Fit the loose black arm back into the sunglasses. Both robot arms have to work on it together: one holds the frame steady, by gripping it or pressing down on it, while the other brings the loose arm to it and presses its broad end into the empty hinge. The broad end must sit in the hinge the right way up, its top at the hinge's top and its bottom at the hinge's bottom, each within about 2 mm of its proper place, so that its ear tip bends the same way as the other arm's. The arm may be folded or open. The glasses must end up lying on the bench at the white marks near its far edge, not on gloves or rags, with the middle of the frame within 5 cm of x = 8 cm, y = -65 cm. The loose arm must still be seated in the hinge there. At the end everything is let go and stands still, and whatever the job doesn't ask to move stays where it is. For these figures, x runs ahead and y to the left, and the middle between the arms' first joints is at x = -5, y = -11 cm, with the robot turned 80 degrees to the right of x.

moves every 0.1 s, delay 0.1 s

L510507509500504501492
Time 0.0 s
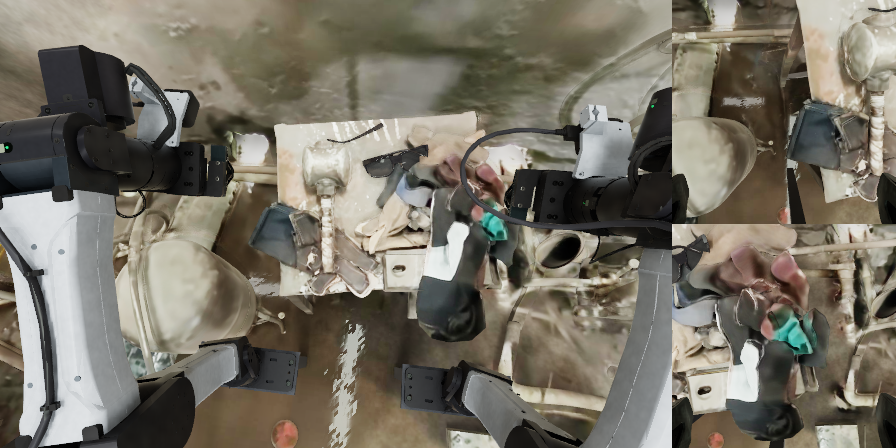C569 R569613299504589546599501488098 L442613313507588547599498489097

L521513517500509503492
L529520525500513504500
L522516523500509503500
L520515526502509504492
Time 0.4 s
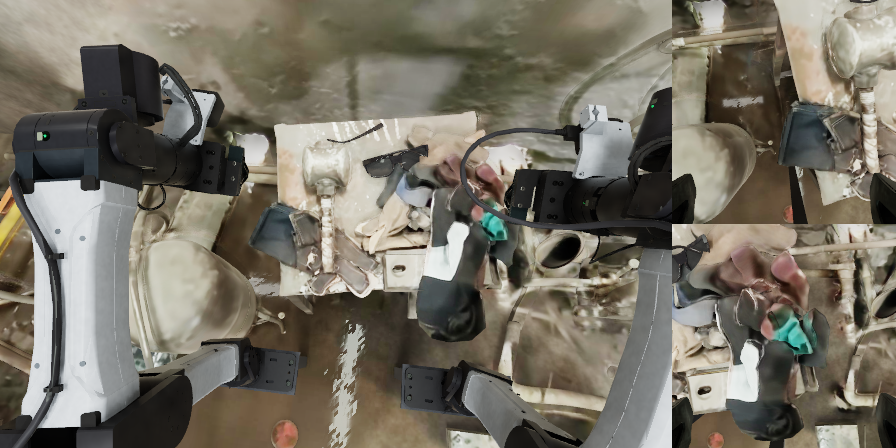C569 R569613299504589546599501488098 L451619318511590543597499478089

L522514527503510504492
L528517530503513505500
L521514525502510504500
L521515526502510504493
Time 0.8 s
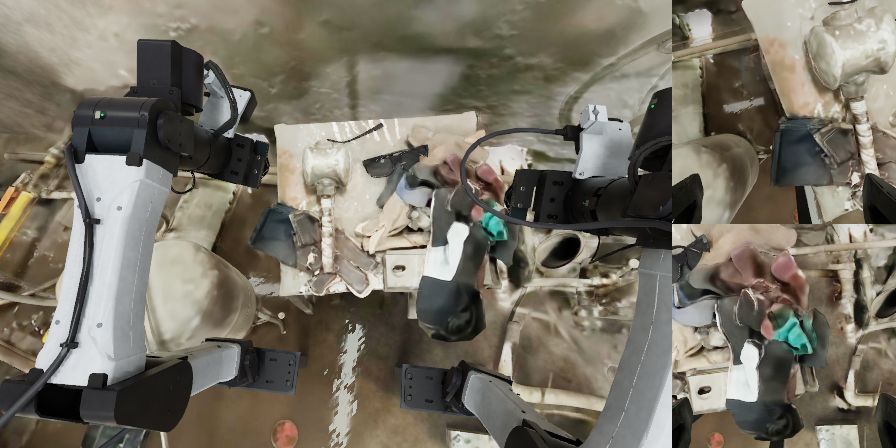C569 R569613299504589546599501488098 L458623325513590542595501468083

L523515526503511505493
L529518530503514505500
L523514524503512504500
L523514526503512504492
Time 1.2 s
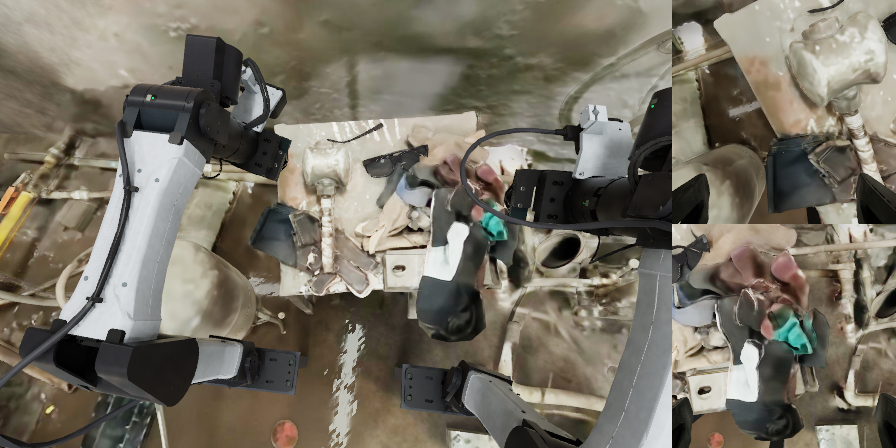C569 R569613299504589546599501488098 L465629331514591539590504457077

L525512527504512504492
L531514531504515505500
L525509527504512504500
L525507528505512503492
